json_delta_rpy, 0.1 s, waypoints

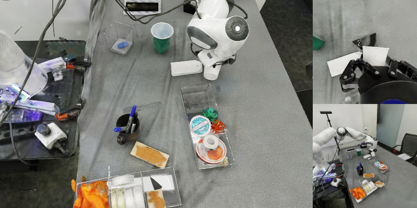R 771 77 41, 14 39 -91, 96 -28 2, 79. Camera 464 -479 752, 4 45 -89, 100 -8 1

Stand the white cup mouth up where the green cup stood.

{"arm": {"position": {"x": -8.0, "y": -1.4, "z": 43.4}, "rotation": {"roll": -1.1, "pitch": 1.7, "yaw": -0.8}, "grip": 0.90}}
